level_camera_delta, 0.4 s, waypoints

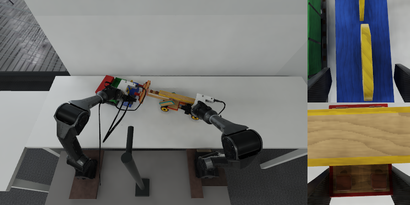R 239 808 458, 15 88 46, 95 -1 -30, 63. L -166 830 567, 15 88 45, 95 0 -32, 76. Camera 889, 0 84 54, 100 0 0

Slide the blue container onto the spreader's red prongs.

R500500500499501499458 L498480492501498500501
